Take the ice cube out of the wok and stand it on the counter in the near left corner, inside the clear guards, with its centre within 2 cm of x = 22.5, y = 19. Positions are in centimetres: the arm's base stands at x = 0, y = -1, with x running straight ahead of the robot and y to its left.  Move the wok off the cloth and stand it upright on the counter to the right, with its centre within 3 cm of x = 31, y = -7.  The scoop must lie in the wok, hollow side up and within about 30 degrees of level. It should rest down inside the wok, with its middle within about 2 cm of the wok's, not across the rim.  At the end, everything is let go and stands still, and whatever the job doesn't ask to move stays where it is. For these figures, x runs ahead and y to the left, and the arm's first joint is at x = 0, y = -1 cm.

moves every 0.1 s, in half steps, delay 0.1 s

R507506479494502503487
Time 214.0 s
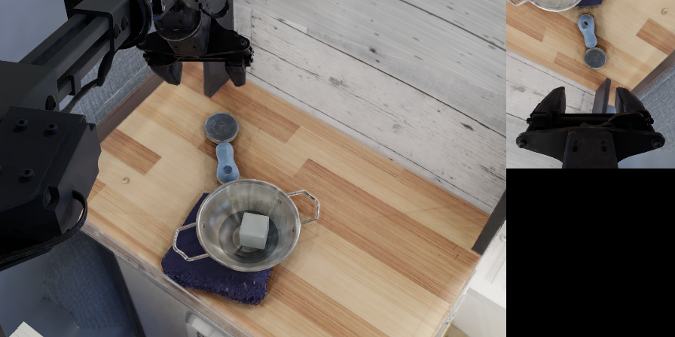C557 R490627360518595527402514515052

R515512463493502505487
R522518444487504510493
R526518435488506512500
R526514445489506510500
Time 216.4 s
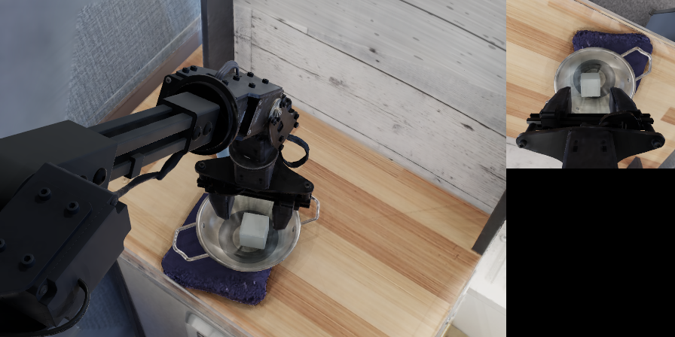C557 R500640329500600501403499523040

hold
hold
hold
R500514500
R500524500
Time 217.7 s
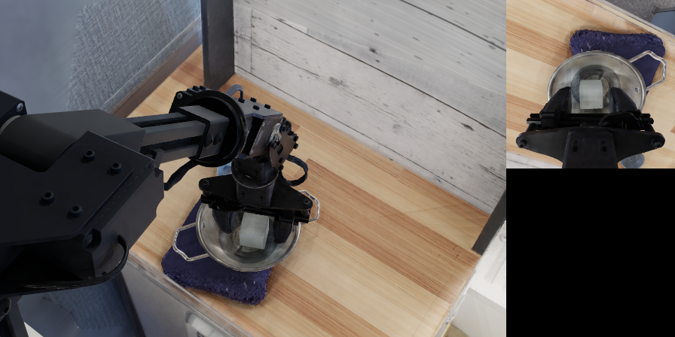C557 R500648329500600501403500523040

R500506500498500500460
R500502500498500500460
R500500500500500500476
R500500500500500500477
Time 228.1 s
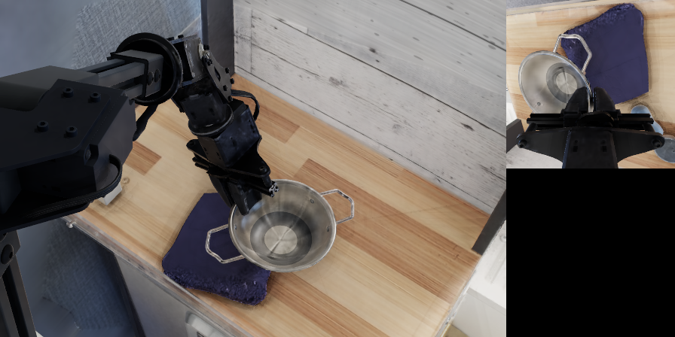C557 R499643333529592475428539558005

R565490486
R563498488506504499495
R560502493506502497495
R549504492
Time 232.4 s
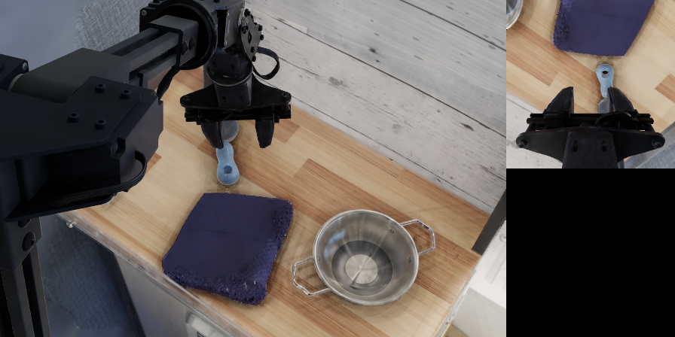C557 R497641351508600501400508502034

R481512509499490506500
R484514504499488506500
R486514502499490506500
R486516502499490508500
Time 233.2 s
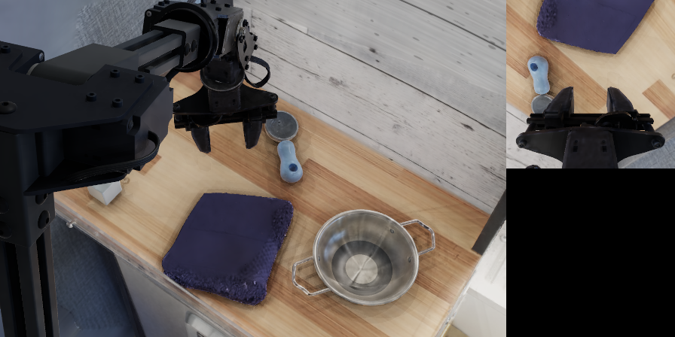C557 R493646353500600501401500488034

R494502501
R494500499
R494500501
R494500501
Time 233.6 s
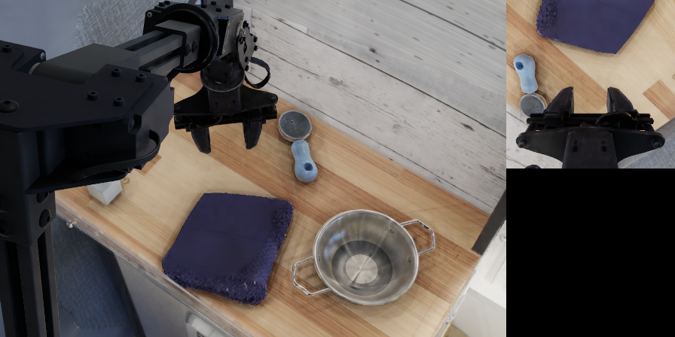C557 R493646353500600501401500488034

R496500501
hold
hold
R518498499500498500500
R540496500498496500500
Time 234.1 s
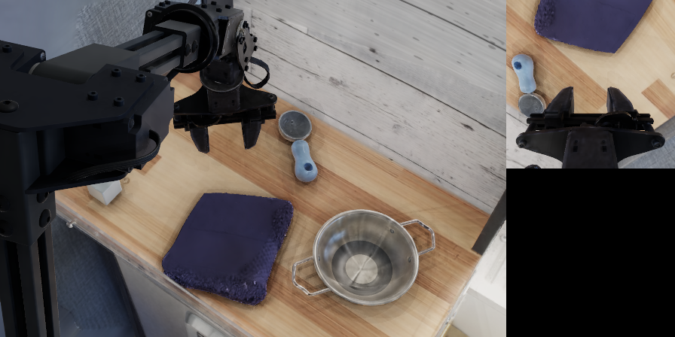C557 R493646354500600501401500487034

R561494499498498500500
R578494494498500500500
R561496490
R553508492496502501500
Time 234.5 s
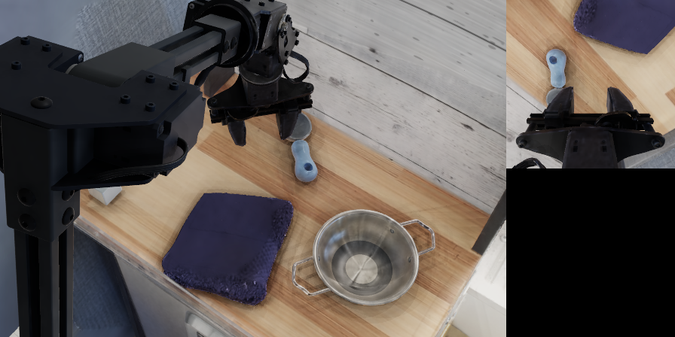C557 R504645355500600502402501482034

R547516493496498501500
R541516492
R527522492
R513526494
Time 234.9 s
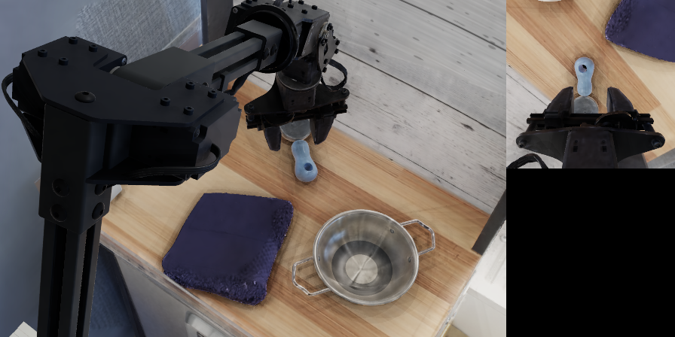C557 R511647354500600502402500481034

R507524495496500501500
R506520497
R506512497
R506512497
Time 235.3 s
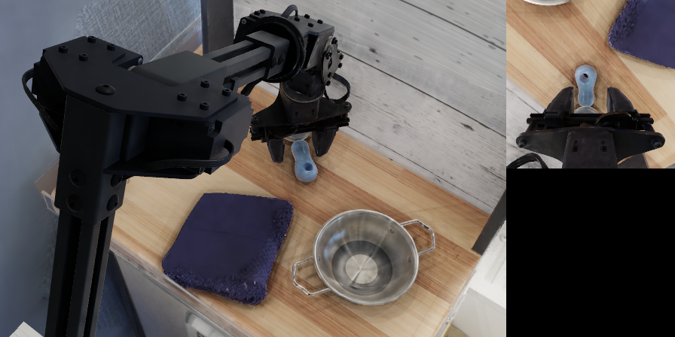C557 R512651354499600499402499481034

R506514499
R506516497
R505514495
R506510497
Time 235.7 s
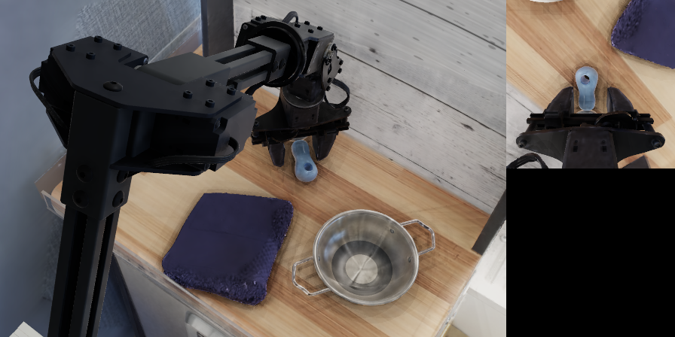C557 R512653354499600500402499481034

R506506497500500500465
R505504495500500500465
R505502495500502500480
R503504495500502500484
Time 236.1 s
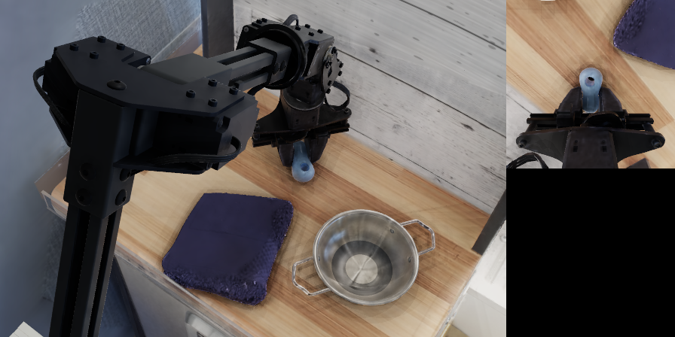C557 R512654354499600500402499480016

R506502497500502500484
R504500497500502500485
hold
hold
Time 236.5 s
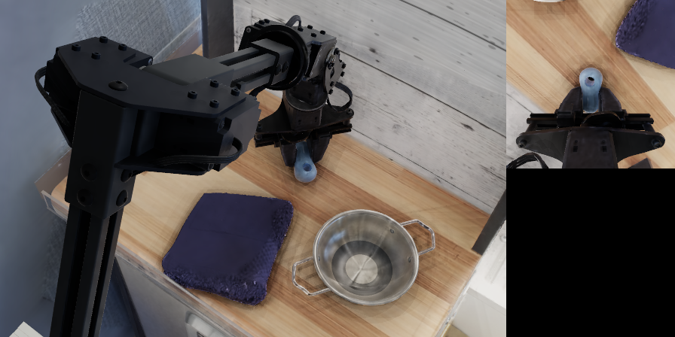C557 R513654354500600500402500481015

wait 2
R500478500
R500454500
R508432476501500496490
R520416456503502491490
R527440439502502490490
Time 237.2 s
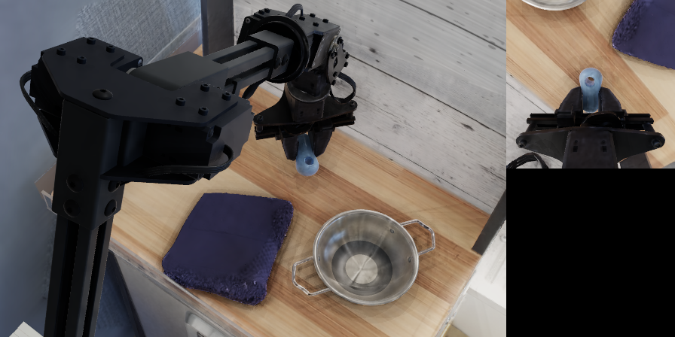C557 R513647352500600501402500482015

R531474428500502490490
R531488424499502492490
R523488452499502492490
R523488454501502492490
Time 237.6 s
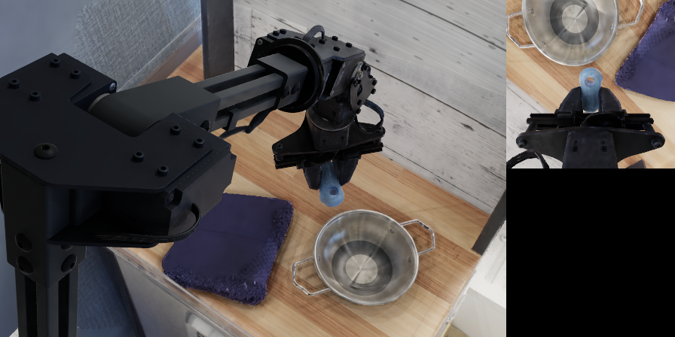C557 R518642339504600500401504484015

R525492441503500491490
R528492435501500492490
R528494443501502492490
R521498454501502492490
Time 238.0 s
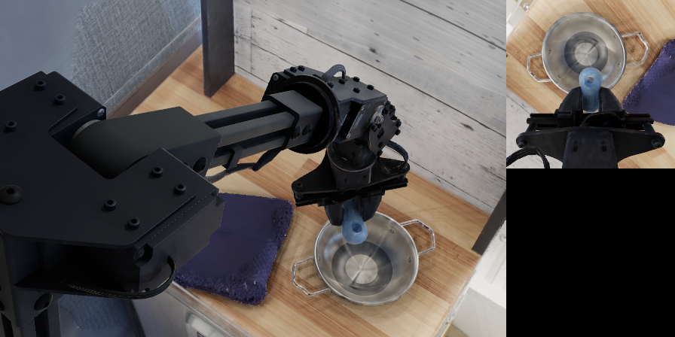C557 R523642329508600502402509485015

R516500461499500494490
R513500470
R509498478499500496490
R506502485
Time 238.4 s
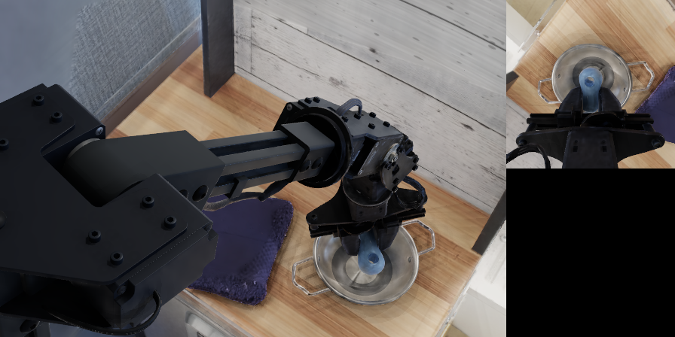C557 R526643322511599502402511486015

R504506489499498494490
R505510491
R502512490
R500512490
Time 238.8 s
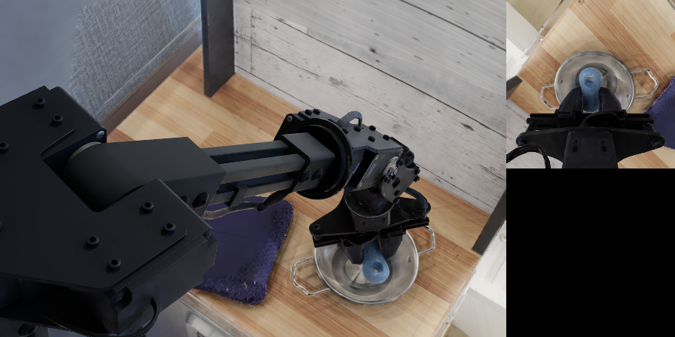C557 R527644321514599503402514486015

R502510490499500496490
R503504493
R499502496
R499502496
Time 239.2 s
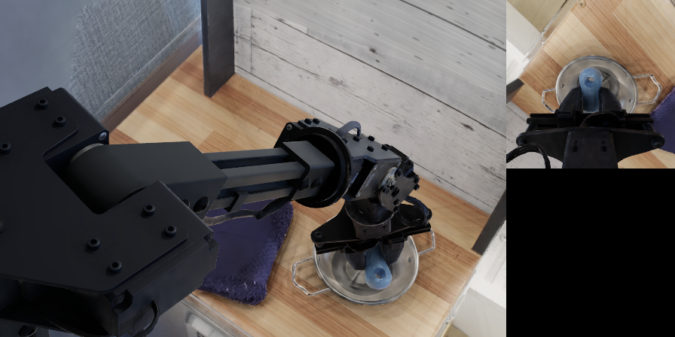C557 R527645320515599504402516486015

R499502496
hold
R499500496
hold
hold
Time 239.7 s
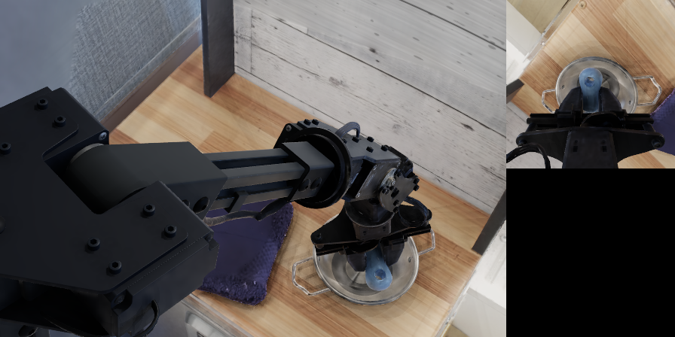C557 R527645320516599504402516485015

R498510502
R496516503
R492520503
R493518505
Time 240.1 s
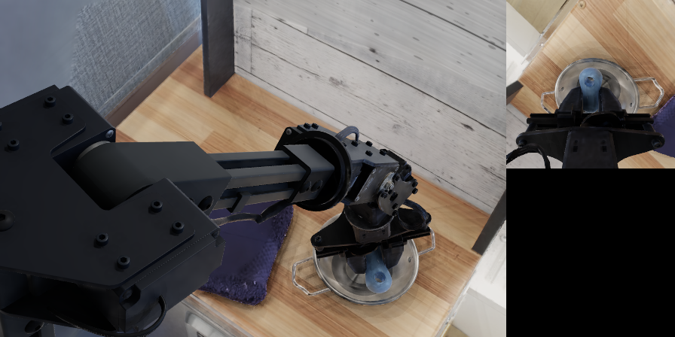C557 R527646320516599504402517487015

R495512505
R497512505
R496514503
R496518503
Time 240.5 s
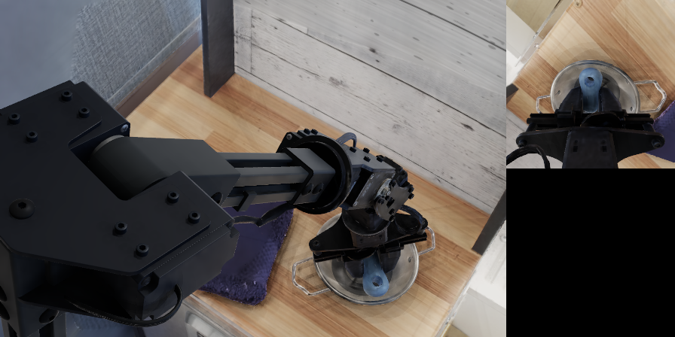C557 R527649320516599504402517487015

R496510503
R496506503500498502516
R496502503502498500516
R496500503502498500512
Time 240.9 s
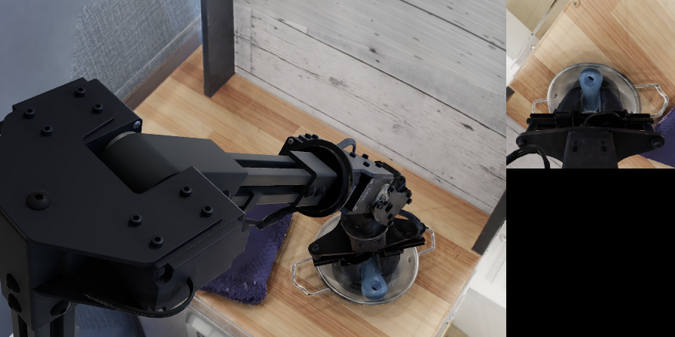C557 R527651320516599504402517487023

R496500503
hold
hold
hold
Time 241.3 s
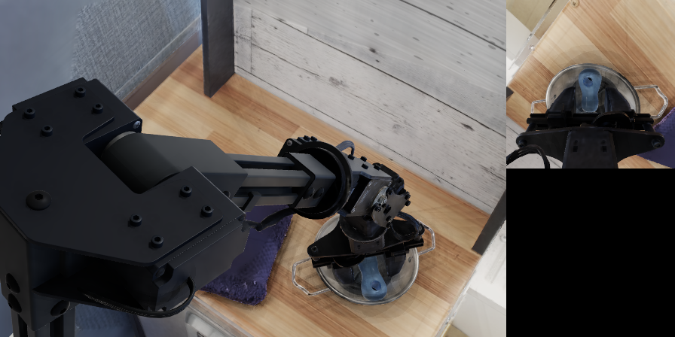C557 R527651320516599504402517487030

hold
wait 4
R500478500
R500454502
R500436500
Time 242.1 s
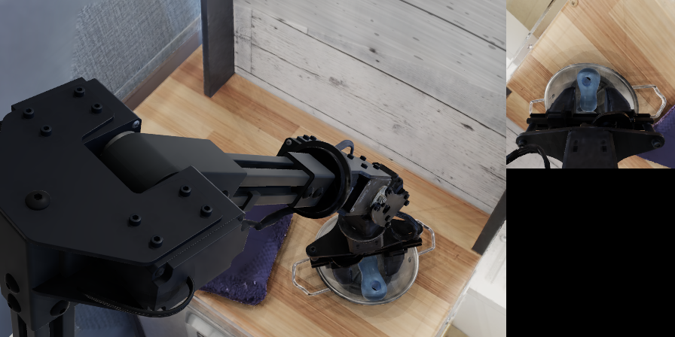C557 R526650320515599503402515486030

R505420503
R505424505
R505434503
R502460502
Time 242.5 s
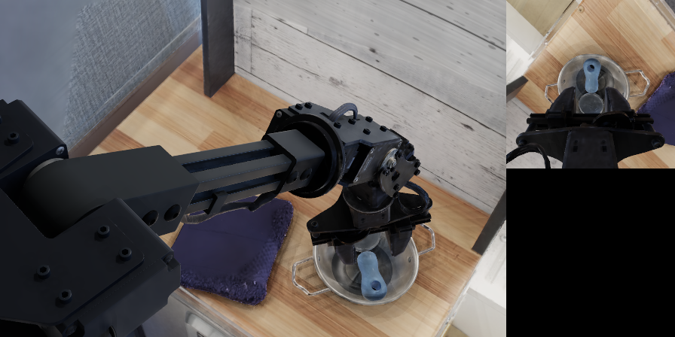C557 R526638319514599502402514486030

R505482503
R502492502
R502494502
R500496500
R500496500
R502496500
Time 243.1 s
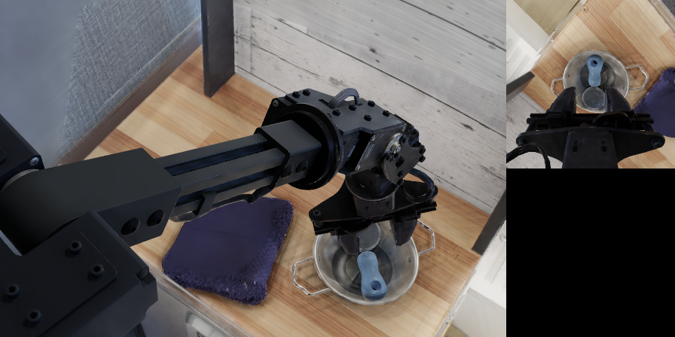C557 R526635320515599503402515486030

hold
hold
hold
hold
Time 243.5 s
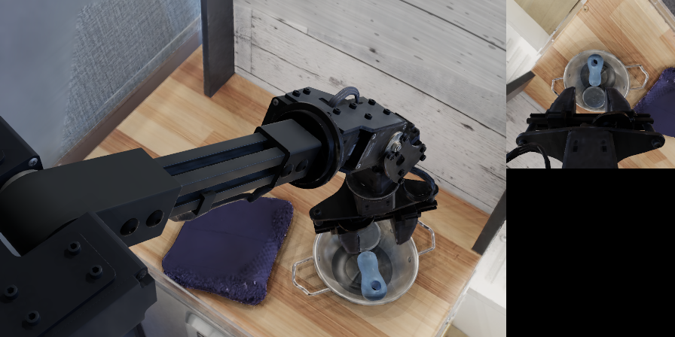C557 R526634320515599503402515486030

hold
hold
hold
hold
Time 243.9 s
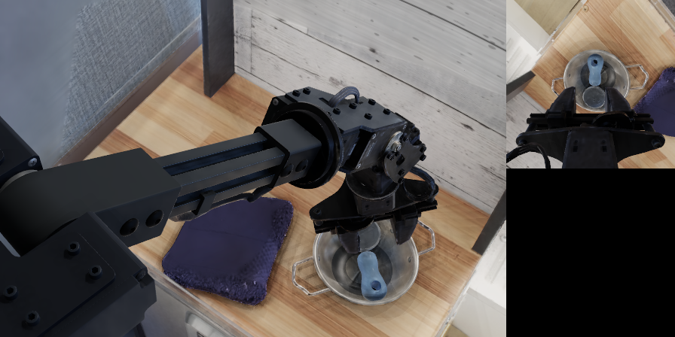C557 R526634320515599503402515486030

hold
hold
hold
hold
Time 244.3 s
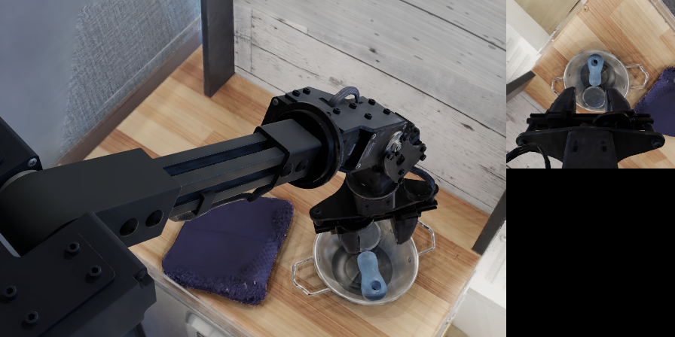C557 R526634320515599503402515486030

hold
hold
hold
hold
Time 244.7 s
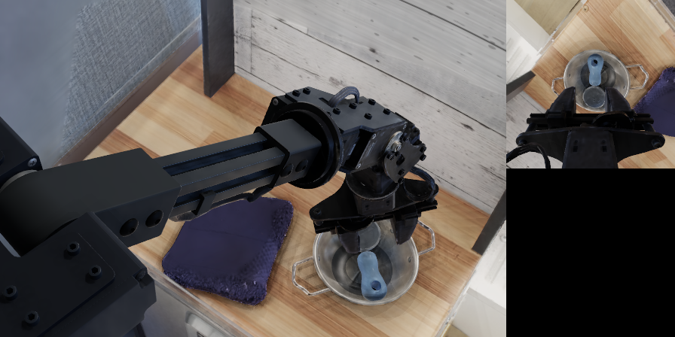C557 R526634320515599503402515486030

done
